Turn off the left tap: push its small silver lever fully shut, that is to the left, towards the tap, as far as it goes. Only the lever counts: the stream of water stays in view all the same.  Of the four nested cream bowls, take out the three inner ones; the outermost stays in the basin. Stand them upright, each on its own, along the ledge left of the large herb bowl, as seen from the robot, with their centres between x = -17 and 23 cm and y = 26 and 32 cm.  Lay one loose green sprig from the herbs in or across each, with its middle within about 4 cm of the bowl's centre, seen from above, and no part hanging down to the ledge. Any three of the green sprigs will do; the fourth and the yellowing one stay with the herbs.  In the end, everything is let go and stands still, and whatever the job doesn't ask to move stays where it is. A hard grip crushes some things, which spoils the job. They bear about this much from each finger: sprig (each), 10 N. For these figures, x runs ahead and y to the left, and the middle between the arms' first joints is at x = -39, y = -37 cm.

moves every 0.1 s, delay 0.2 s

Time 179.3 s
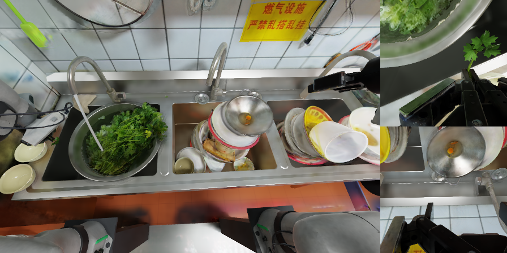C560 R597578325496586551400499494088e596540173 L355653317482598500463494407005e401513235

L495500499
L497500500
L497500500
L497500499
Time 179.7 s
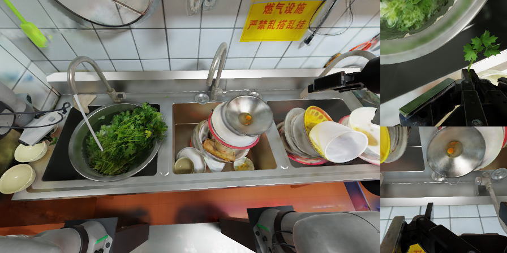C560 R597578325496586551400499494088e596540173 L354653317482598500463493407005e400513235

L498500499
hold
hold
hold
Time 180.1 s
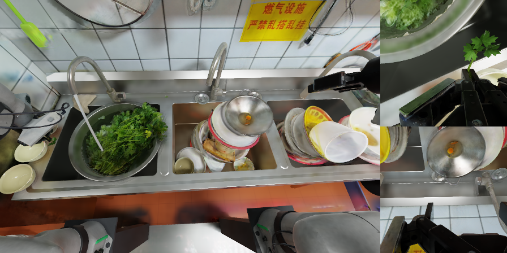C560 R597578325496586551400499494088e596540173 L353653317482598501463494407005e400513236

L502500501
hold
hold
hold
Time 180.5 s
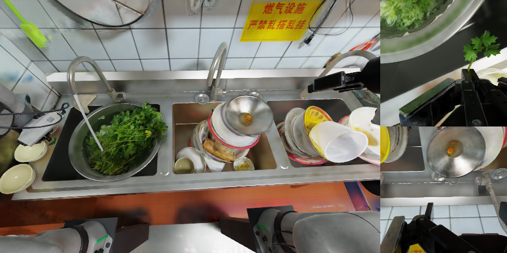C560 R597578325496586551400499494088e596540173 L353653317481598501462494408005e400513236

hold
L496500499
L493500498
L490500498
L488499499
L487499499
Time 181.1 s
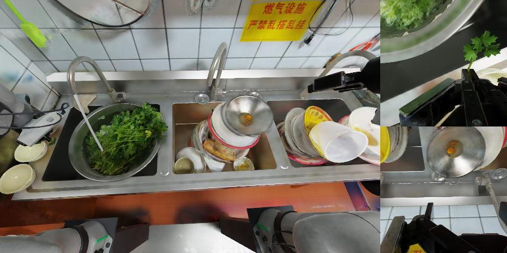C560 R597578325496586551400499494088e596540173 L352653317482598501463494407005e400513236

L487499500
L489499500
L491500500
L494500500
